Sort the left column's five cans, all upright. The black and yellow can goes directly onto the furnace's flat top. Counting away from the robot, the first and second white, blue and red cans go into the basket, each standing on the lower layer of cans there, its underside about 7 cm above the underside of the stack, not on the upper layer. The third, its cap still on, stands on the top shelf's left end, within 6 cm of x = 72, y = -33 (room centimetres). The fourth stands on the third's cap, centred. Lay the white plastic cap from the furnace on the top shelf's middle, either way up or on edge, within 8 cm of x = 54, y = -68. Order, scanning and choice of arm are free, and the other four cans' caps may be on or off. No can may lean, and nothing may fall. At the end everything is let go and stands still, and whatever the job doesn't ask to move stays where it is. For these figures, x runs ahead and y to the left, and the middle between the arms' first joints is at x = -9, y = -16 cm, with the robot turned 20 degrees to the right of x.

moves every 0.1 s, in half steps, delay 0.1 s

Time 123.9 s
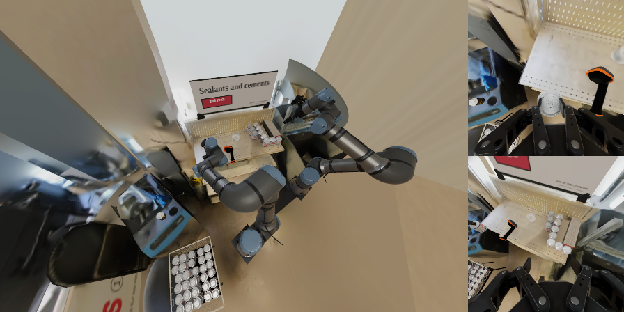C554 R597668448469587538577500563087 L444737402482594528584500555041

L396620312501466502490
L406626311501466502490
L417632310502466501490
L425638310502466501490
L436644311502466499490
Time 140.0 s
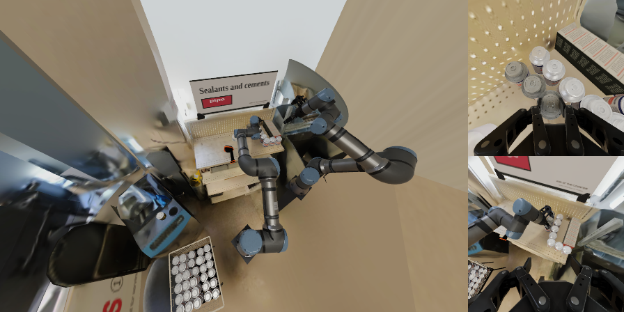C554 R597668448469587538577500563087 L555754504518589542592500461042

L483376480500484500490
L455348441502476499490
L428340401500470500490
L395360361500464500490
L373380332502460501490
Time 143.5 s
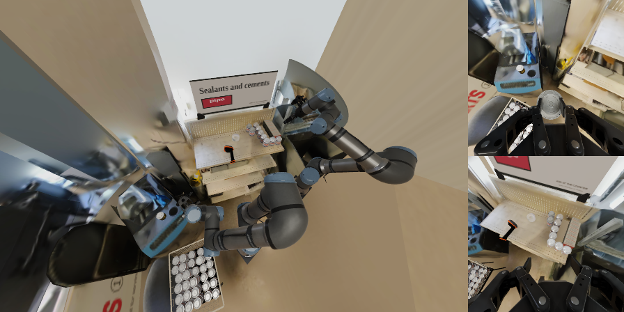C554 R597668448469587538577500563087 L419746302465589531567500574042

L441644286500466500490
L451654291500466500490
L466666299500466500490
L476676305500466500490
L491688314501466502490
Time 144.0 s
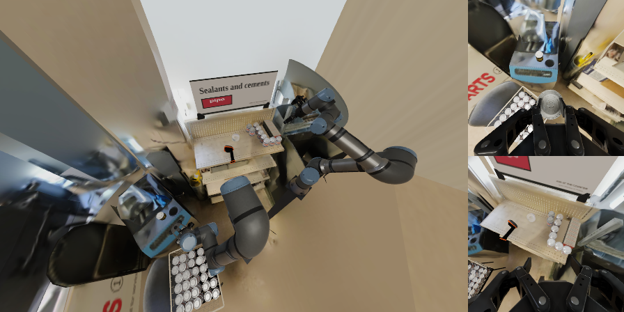C554 R597668448469587538577500563087 L411769270461589524553500585042

L502696324501466502490
L514704335501468502490
L525710344500468500490
L531714350500468500490
L535718353500468500490
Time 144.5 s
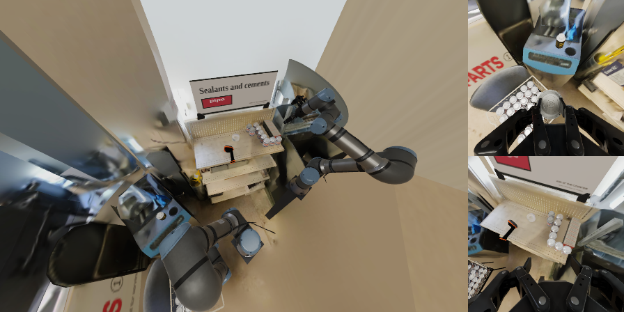C554 R597668448469587538577500563087 L411799244457588517537500593042

L537720355500468500490
L538720357500468500490
L538722359500468500490
L538722359498466501490
L539724360498464501490
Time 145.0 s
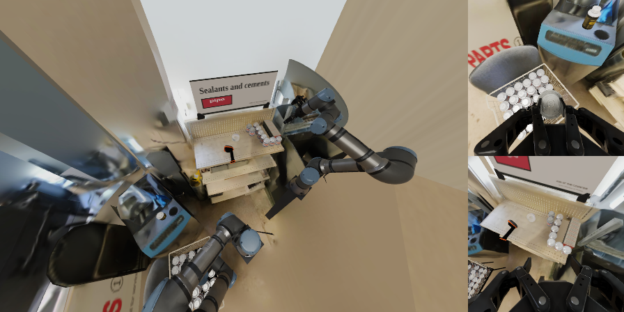C554 R597668448469587538577500563087 L416832222455589510521500598042

L537724361498462501490
L535716370500466500490
L532708379500470500490
L528682401500480500490
L523660420500486500490
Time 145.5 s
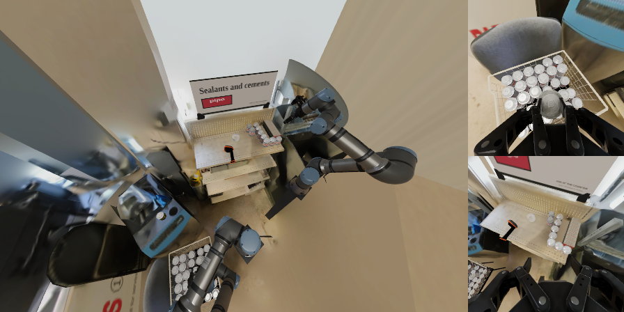C554 R597668448469587538577500563087 L421865202454589502504500600042

L517624445500492500490
L512594463
L506560479
L503536489
L500518494
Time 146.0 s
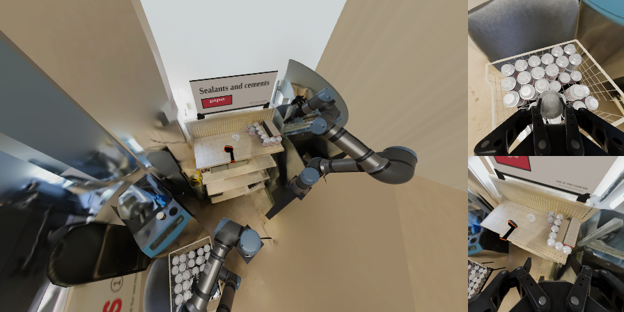C554 R597668448469587538577500563087 L423880196454589500501500600042

L501510498
L499504498
hold
hold
hold
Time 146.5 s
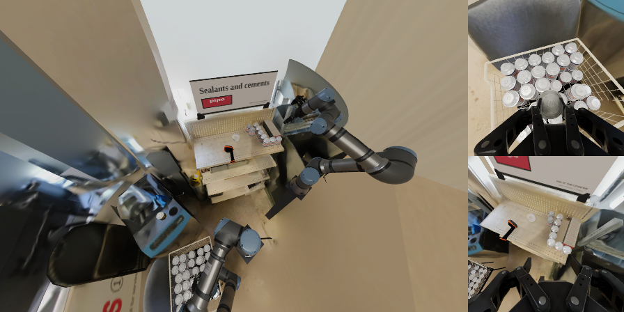C554 R597668448469587538577500563087 L423881195454589500500500600042

hold
L500510500
L500520500
L500552500
L500580500
L500606500
L500622500
L500618500
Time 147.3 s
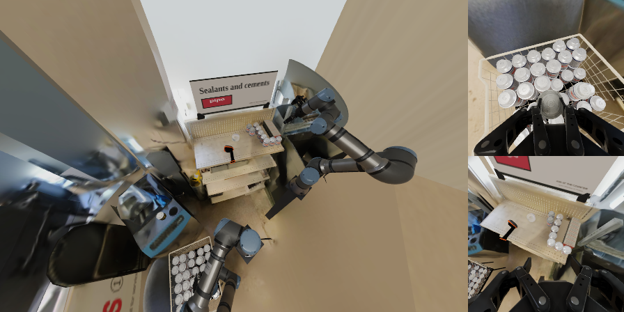C554 R597668448469587538577500563087 L423892195453589500500500600042

L500610500
L501590502
L501572502
L501556502
L500544500
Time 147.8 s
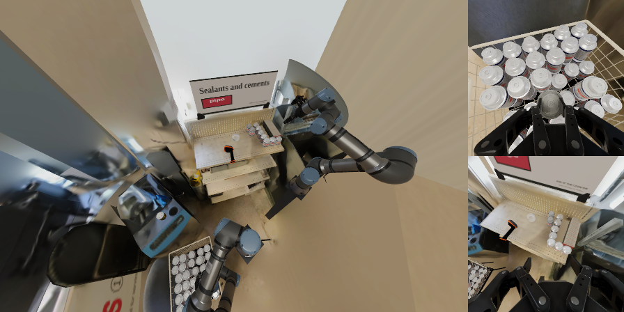C554 R597668448469587538577500563087 L423906195453589500500500600042

L500530500
L500518500
L500510500
L500506500
L502504501
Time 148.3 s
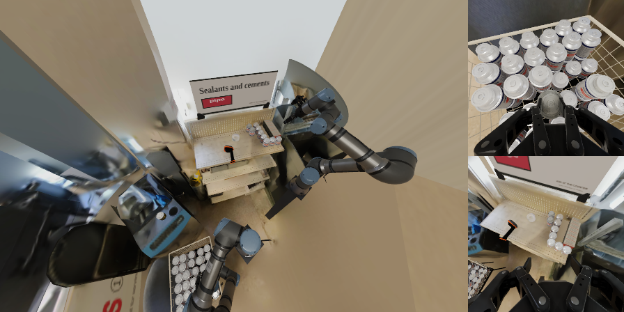C554 R597668448469587538577500563087 L423909195453588500501500600042

L503504503
L503504503
L503504503
L503504503500500500518
L503504503500500500518
L503504503500500500518
L503502503502500499518
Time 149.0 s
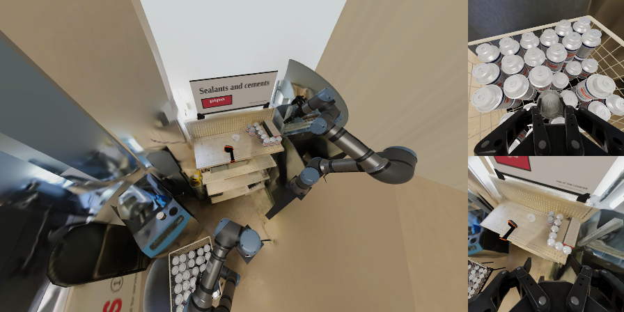C554 R597668448469587538577500563087 L423910195453588500500500600044

L502502501502500499515
hold
hold
hold
hold
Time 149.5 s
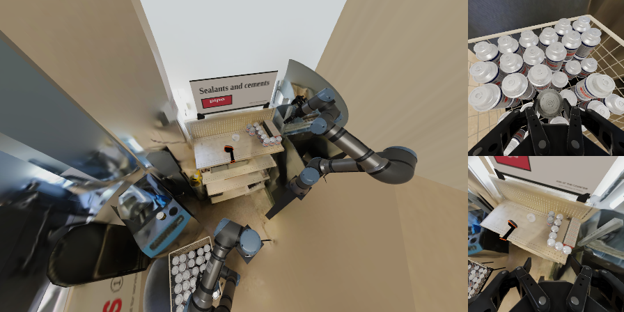C554 R597668448469587538577500563087 L423910195453588501500500600060

R494506508 L500486500
R488514516 L500472500
R472536540498500499500 L500434500
R458558561 L500398500
R438586590494498495493 L500366500
R422608614494498494493 L500346500
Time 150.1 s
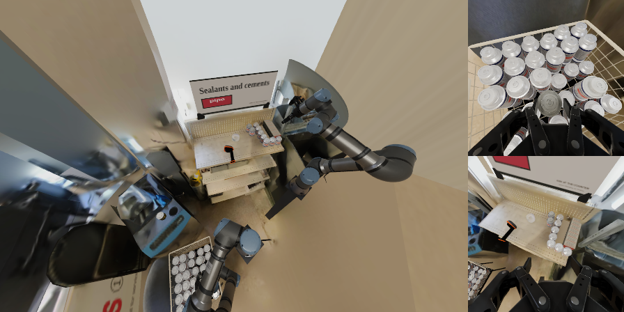C554 R593672454469587537577500563087 L423901195453588501500499600060

R410624630494498494490 L500352500
R405636640492498494490 L500362500
R400642646492498494490 L500392500
R399644648492498494493 L500418500
R398642651492498494491 L500448500
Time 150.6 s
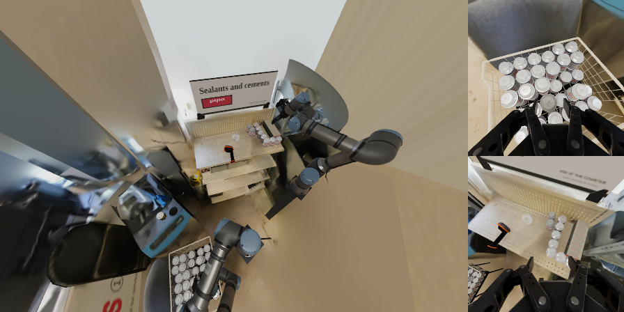C554 R579692474472590534577500564077 L423881195453588501500499600060

R398644651492498494492 L500470500
R398646651491498492490 L500484500
R398646651491498492492 L500492500
R400648646491498492489
R402648643491498492490
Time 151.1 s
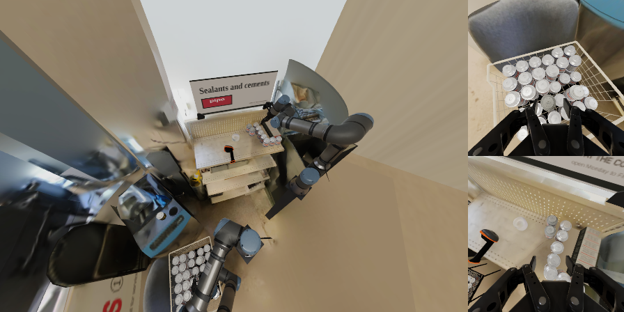C554 R564713496475592529576500565066 L423877195453588501500500600060

R412642629492498494493
R419636617494498495495
R435620595
R448606577
R464584553
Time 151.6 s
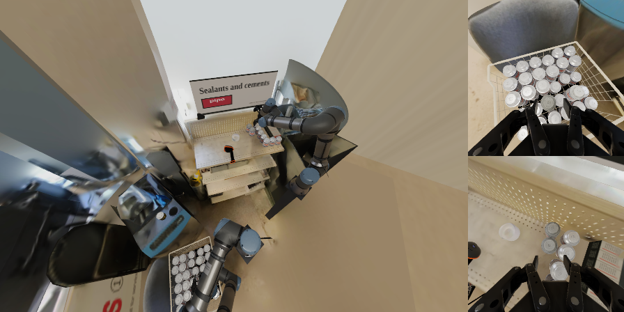C554 R552733514477594526575500566060 L423877195453588500500500600060

R475564535
R486542521
R493526512
R496514507
R499506504
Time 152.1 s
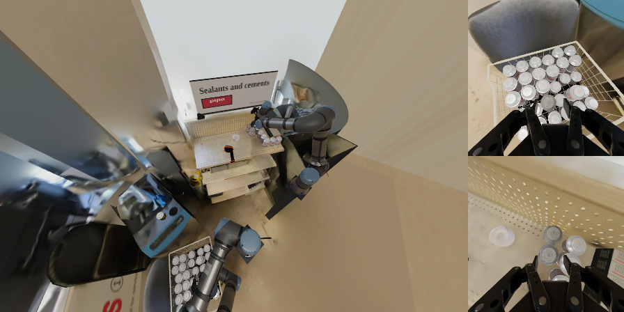C554 R549741518478594526575500566060 L423877195453588500500500600060

hold
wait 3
R496510501
R494520502
R492536502
R490550503
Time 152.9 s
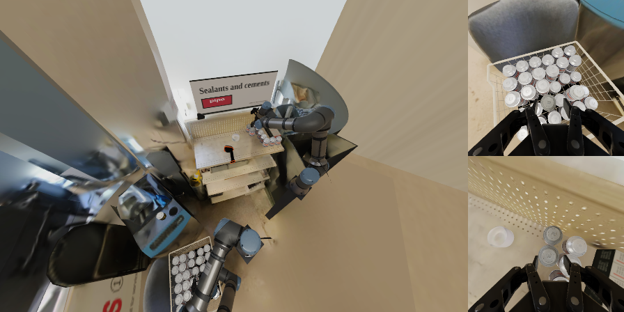C554 R548743519477594526575500566060 L423877195453588501500500600060

R492560500
R493566498
R495558497
R497550497
R499534496
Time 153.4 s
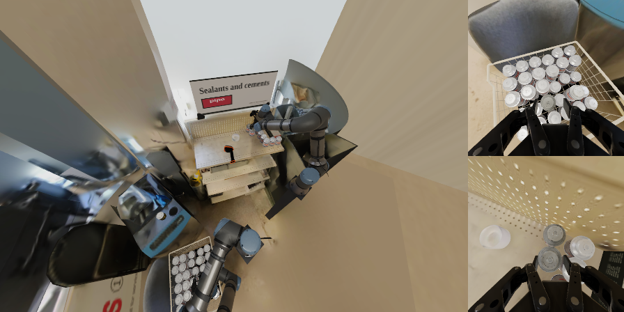C554 R547751519477594526575500566060 L423877195453588501500500600060

R499522496
R501512496500500500466
R501508496500500500466
R501504498500500500466
hold
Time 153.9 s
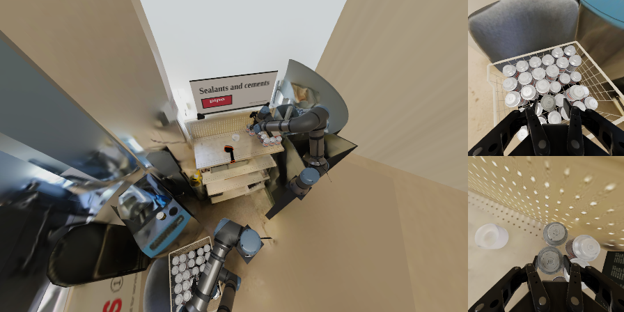C554 R547753519477594526575500566050 L423877195453588501500500600060

R499500498499500498476
R499500498499500498484
R499500498499500498484
R501500498499500498484
hold
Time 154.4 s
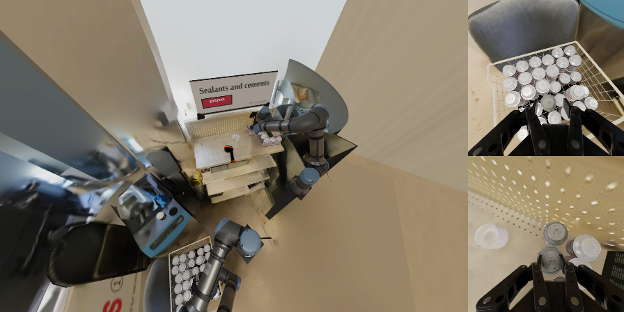C554 R547753519477594526575500566042 L423877195453588501500500600060

hold
R500486500
R500474500
R498434499498496501490
R496396499
R479346492501490502490
R468312483501488502490
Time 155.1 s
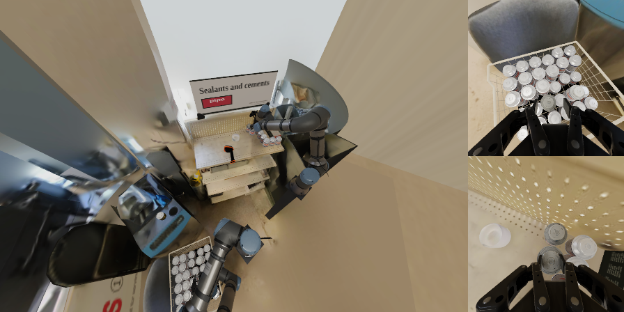C554 R547746518478594525574500567042 L423877195453588501500500600060

R437300465501484502490
R411298448501482502490
R377324427502482501490
R349350410502480501490
R326392397502482499490
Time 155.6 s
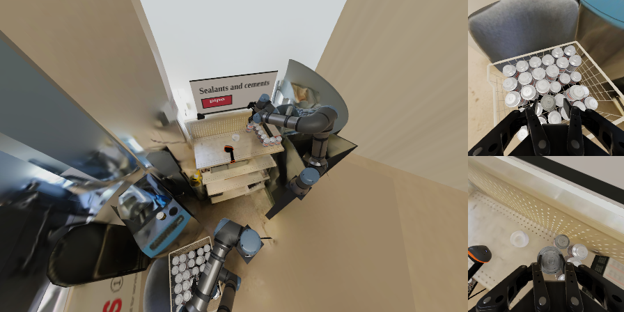C554 R534719511475594523568500573042 L423877195453588501500500600060

R313426388500482500490
R303462383500484500490
R298486380500484500490
R297510378500486500490
R295520379500486500490
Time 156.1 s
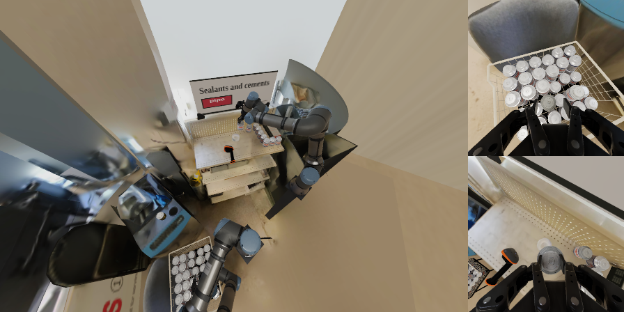C554 R506712494474594521562500579042 L423877195453588501500500600060

R295526377501486502490
R295528377501486502490
R295530377501486502490
R293530377501486502490
R295532379500486500490
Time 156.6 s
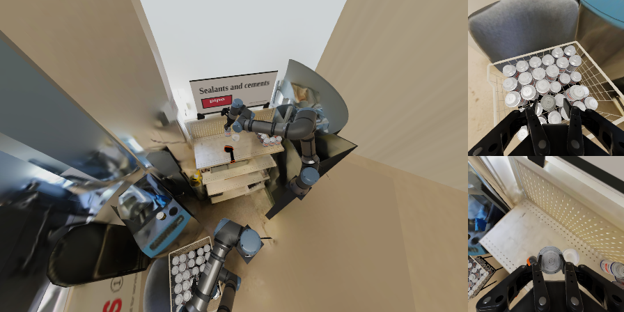C554 R475717476472594519556500583042 L423877195453588501500500600060

R295536379500486500490
R298544380502486499490
R300554379502484499490
R307572383500484500490
R313588388500486500490
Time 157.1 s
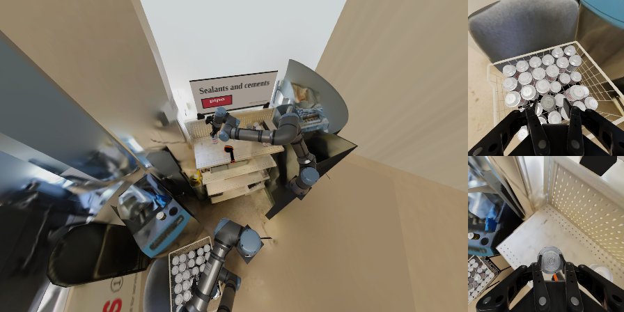C554 R444724458471594517549500587042 L423877195453588501500500600060

R338606403500490500490
R362620417500494500490
R400620441
R429616459
R457596476
